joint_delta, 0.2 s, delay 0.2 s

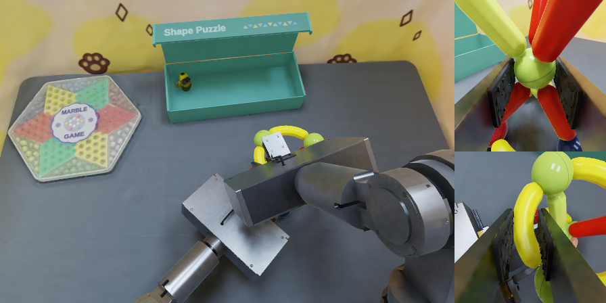R joints 126 -105 -101 -100 -2 110 -8, 480 -99 160, 45 19 -87, 39 -92 0, 18. L joints 81 115 -53 -57 75 2 -60, 491 -136 86, 73 -65 -19, -67 -74 -1, 33. Camera 285 -43 647, 41 1 -91, 1 -100 -1

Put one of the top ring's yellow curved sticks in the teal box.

R510499501496501515501482 L502504493502505496503493
